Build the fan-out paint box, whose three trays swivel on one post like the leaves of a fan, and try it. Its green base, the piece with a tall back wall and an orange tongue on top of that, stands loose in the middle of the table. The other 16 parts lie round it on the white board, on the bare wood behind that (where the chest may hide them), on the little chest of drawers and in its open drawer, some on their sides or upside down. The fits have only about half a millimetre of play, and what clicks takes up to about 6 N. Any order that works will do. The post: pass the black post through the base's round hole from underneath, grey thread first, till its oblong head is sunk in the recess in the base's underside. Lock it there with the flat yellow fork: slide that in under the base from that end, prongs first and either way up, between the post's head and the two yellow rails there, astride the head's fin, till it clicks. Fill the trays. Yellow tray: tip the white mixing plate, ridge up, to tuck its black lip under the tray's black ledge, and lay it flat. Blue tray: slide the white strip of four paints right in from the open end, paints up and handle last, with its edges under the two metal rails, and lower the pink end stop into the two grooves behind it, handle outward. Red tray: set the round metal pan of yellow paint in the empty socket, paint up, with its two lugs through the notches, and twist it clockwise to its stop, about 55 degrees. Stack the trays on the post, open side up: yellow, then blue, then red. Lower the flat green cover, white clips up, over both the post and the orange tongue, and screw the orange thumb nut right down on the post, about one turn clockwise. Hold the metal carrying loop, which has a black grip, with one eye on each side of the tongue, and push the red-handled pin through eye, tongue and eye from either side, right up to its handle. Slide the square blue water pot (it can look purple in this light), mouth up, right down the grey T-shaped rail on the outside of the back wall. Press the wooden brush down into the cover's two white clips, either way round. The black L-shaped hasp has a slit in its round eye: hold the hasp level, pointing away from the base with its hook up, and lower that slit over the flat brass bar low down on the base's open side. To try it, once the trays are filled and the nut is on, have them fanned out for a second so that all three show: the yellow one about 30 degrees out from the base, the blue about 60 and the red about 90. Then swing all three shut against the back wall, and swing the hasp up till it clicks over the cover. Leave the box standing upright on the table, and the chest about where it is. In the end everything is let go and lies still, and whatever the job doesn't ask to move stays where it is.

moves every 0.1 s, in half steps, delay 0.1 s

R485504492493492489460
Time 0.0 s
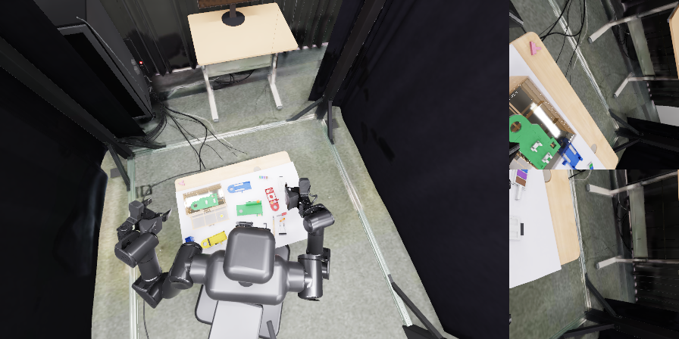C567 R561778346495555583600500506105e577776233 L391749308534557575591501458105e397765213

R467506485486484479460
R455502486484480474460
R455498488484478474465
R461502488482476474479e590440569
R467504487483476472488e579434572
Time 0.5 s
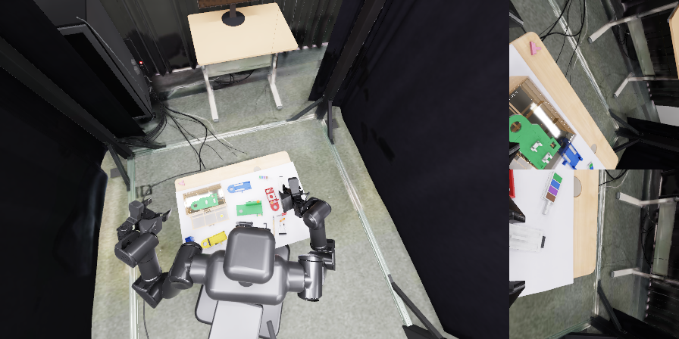C567 R551780341495568573596482523047e585770244 L391749308534557575591501458105e397765213

R465506489483476472500
R461506488482476476500
R459506488482474478500e531436573
R463506488482474476500e529428571
R465506487484474476500
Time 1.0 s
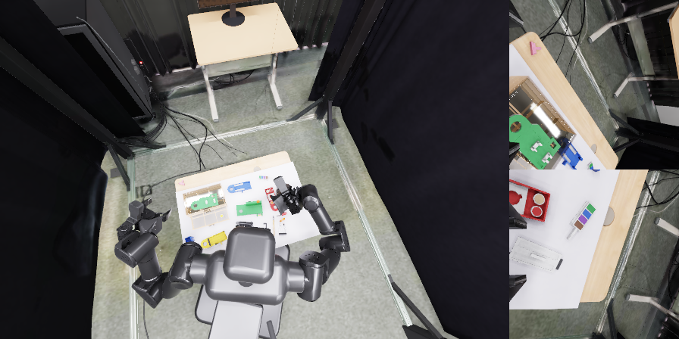C567 R542782336495580559583470547044e596755262 L391749308534557575591501458105e397765213

R463506486484472478500
R461506486484472480500e501430568
R461504488484472480500e495424570
R465502489484472480500
R463502488484470482500
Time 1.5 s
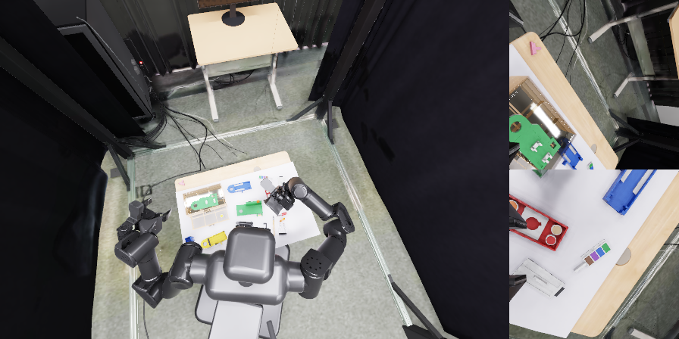C567 R532784331496589545563467571044e595738278 L391749308534557575591501458105e397765213

R463504486483470484500
R463502488483470484500
R465502491485470485500
R465500491487468485500
R467500489487468487500
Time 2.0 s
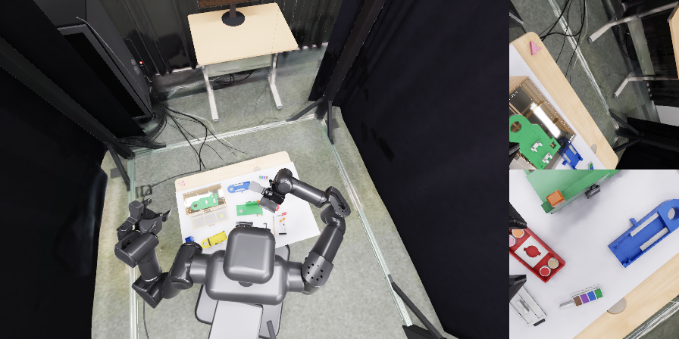C567 R521787327497596527538476589044e587722291 L391749308534557575591501458105e397765213

R465500487485468489500
R463500486485468489500e455438530
R463502486485468490500e454446524
R465506489487468493500
R471508489488472495500
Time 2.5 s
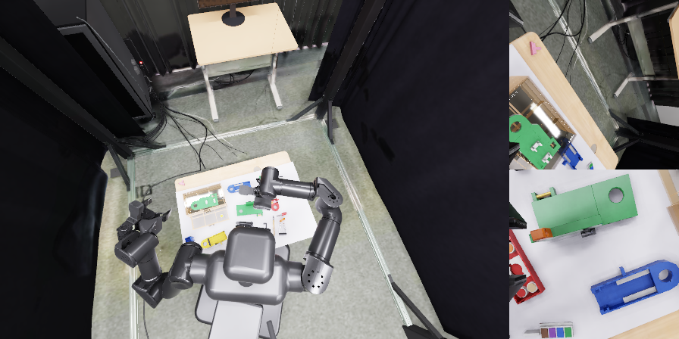C567 R511788323498599511510489599044e577708298 L391749308534557575591501458105e397765213

R479508488490480495500
R486508495494484495500e471448507
R488510495494488497500e475450506
R498508500496490496500
R496508500496492496500
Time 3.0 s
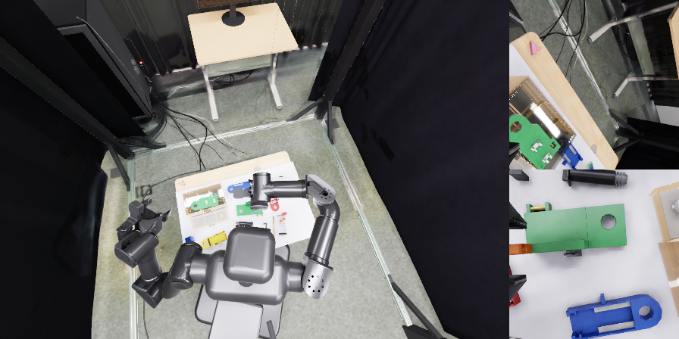C567 R507790320499600503495497600044e571699300 L391749308534557575591501458105e397765213

R492508497496492498500
R490508497496490500500
R492508497496492500500
R496504500
Re492490501
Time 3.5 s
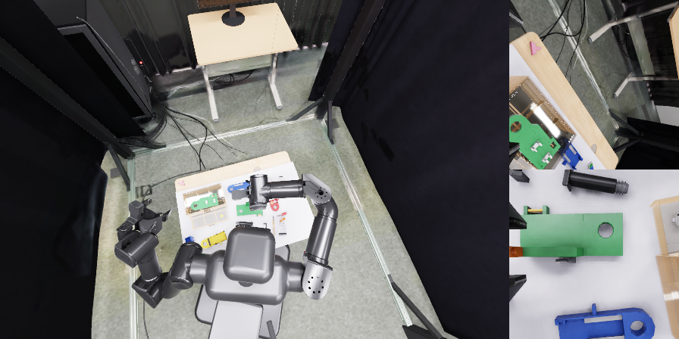C567 R505792319499600500489500599044e568697300 L391749308534557575591501458105e397765213

Re494490499
hold
hold
hold
hold
R488514497500500500482
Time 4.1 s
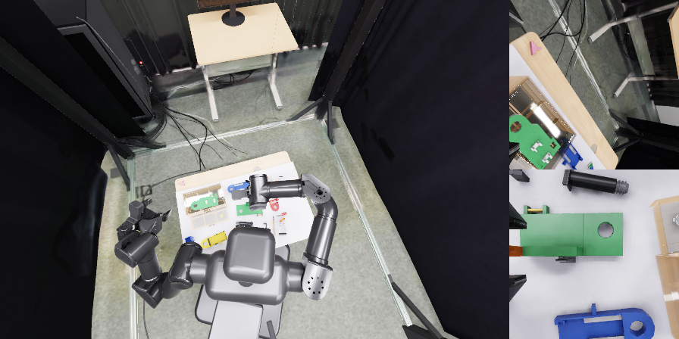C567 R505792319500600500489500599044e566697300 L391749308534557575591501458105e397765213

R478524496500500500482
R477526490498500500487
R485524492
R490520495
R492518497
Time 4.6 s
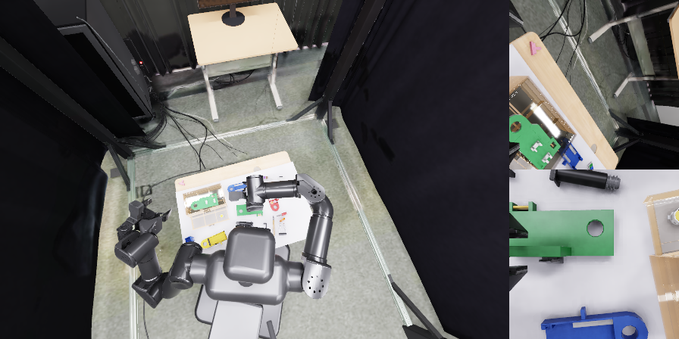C567 R500797319500600500489500599026e563700301 L391749308534557575591501458105e397765213

R494516497
R498516498
R500518498
R500518498
R500514498
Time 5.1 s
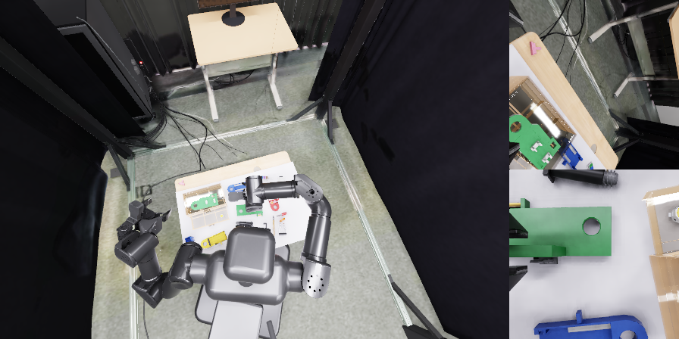C567 R500800319500600500489500599026e562702302 L391749308534557575591501458105e397765213

R500508498
R500504498
hold
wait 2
R500502500498500500474
R500500500498500500474
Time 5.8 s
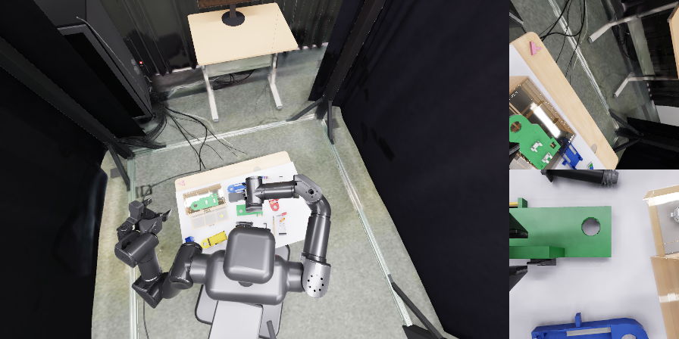C567 R500801319500600500489500599016e562703302 L391749308534557575591501458105e397765213

R500500500500500500484
R500500500500500500489
R500500500500500500489
R500500498500500500489
hold
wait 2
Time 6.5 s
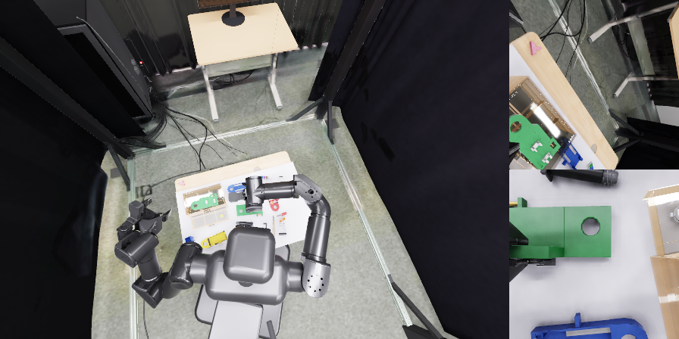C567 R500801319500600500489500599012e562701301 L391749308534557575591501458105e397765213

hold
R506474501500492500490
R512448503500484500490
R519452514502474500490
R526470519504466500490
R535486513502464498490e537468488
R537486512502464498490e539476488
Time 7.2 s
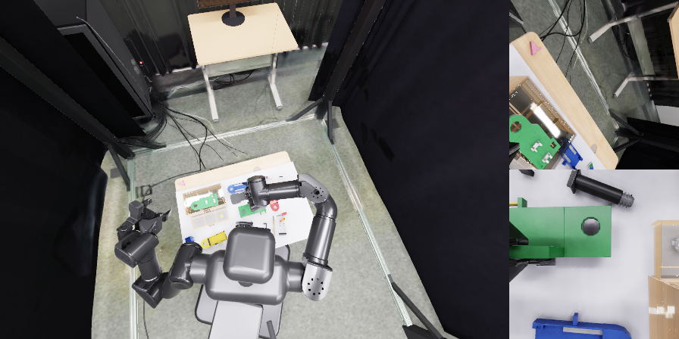C567 R504794320500600499465501594012e567693300 L391749308534557575591501458105e397765213

R533488509502464500490
R533488509500462500490
R535490513500464498490
R537490514502464498490
R535492513502464498490
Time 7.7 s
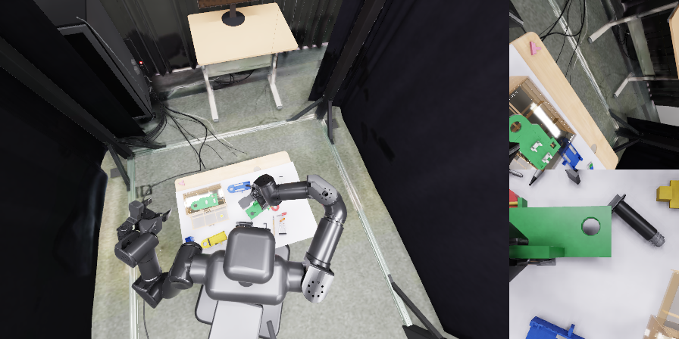C567 R511792321499600499435500576012e575688297 L391749308534557575591501458105e397765213

R535492511502464498490e531492487
R531494513502468498490e529498489
R527496511500474500490
R521496510500478500490
R515494510500490500490
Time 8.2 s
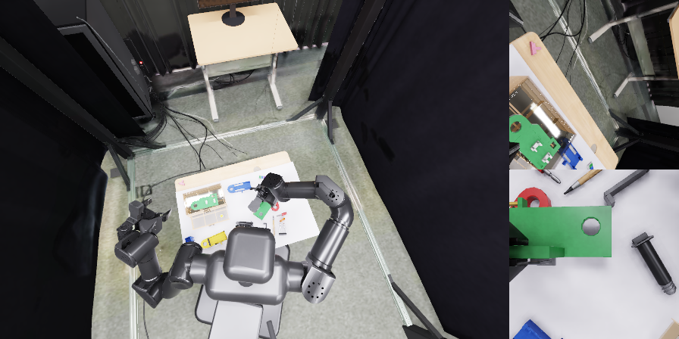C567 R517792323500600499416500555012e580686294 L391749308534557575591501458105e397765213

R513494509502490498490
R513494509502484498490
R517494510500482500490
R519494510500482500490
R513496509502490498490
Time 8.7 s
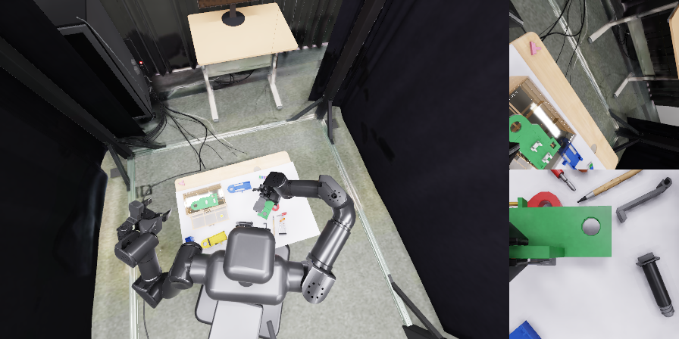C567 R520791324500600498410500543012e582686293 L391749308534557575591501458105e397765213

R505496507
R501494506
R502496504
R502496504
R502496504
R502496504
R502496504
R502496502
hold
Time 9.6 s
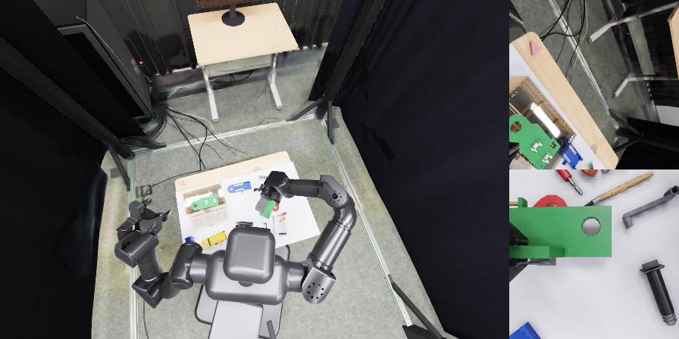C567 R521791324500600499409501542012e583685293 L391749308534557575591501458105e397765213

hold
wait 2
L510506499501508510460
L520512496504518518460
L522512496502516516460
L520512496502516516468
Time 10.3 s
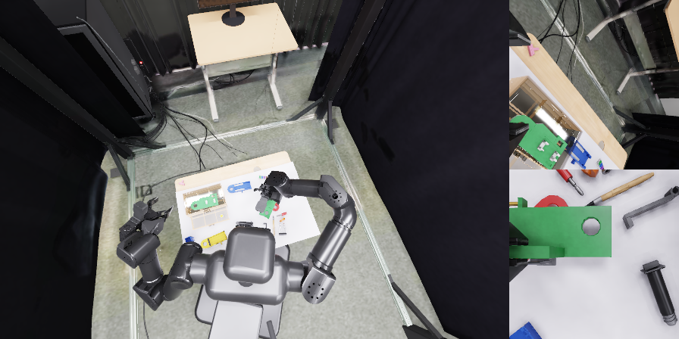C567 R521791324500600499409501542012e583685293 L394751307535558573586510451065e399765209

L525512494504520520480
L521514494502516516490e509488465
L520514496504516517500e506484462
L523514494504520518500
L521512494503516514500
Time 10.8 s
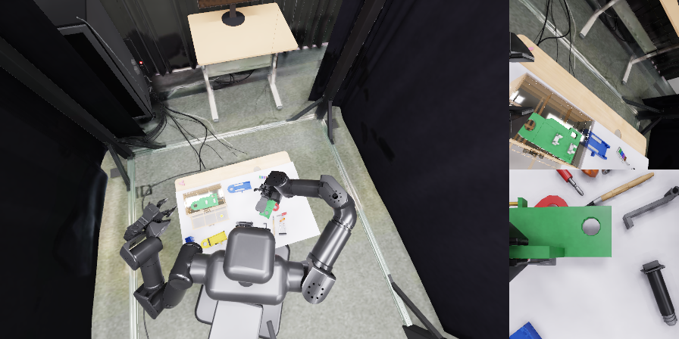C567 R521791324500600499409501542012e583685293 L400754306537561570574526438046e402763202

L520512496502518516500
L524514496504522518500
L520514496505516515500
L519514494505516515500
L525514494504522518500e497478474
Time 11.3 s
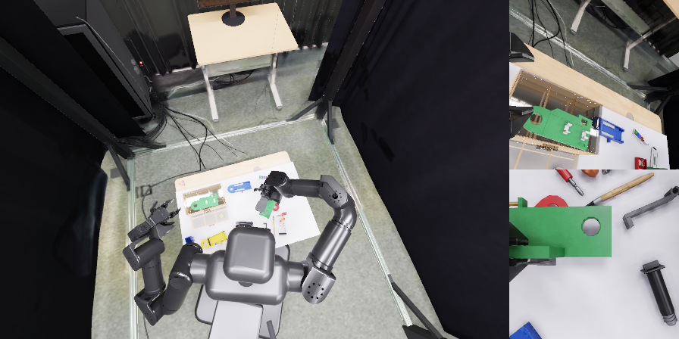C567 R521791324500600499409501542012e583685293 L405756305539564566558539429046e403760197

L520514496503518514500e492476477
L521514494503518512500
L523514494504522517500
L518512496505518515500
L518514496505518513500
